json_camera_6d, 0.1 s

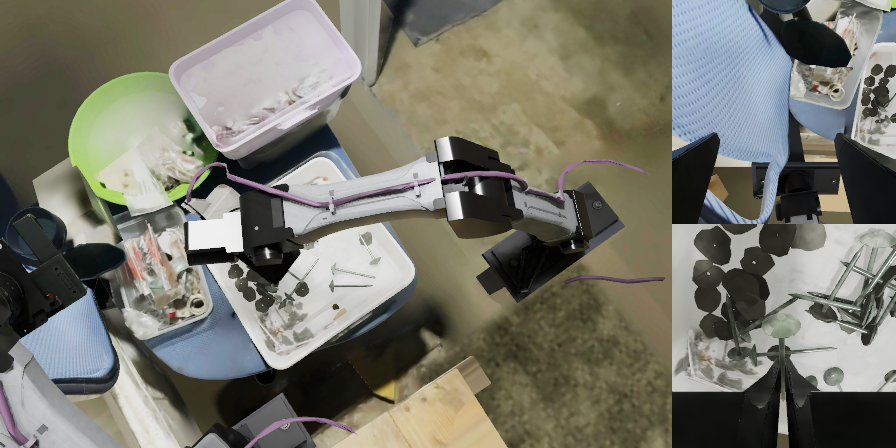R -88 64 971, -13 15 98, 60 -78 20, 3. L -343 87 706, -25 -16 96, 83 -55 13, 87. Camera 1022, 0 -24 -97
{"right": {"position": [-0.088, 0.064, 0.971], "rotation": [-0.792, -0.610, -0.016, 0.595, -0.778, 0.199], "gripper": 0.003}, "left": {"position": [-0.343, 0.087, 0.706], "rotation": [-0.503, -0.822, -0.267, 0.828, -0.547, 0.126], "gripper": 0.087}}

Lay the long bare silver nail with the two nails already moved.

{"right": {"position": [-0.077, 0.062, 0.968], "rotation": [-0.811, -0.584, -0.014, 0.570, -0.797, 0.200], "gripper": 0.000}, "left": {"position": [-0.343, 0.087, 0.706], "rotation": [-0.503, -0.822, -0.268, 0.827, -0.547, 0.126], "gripper": 0.087}}
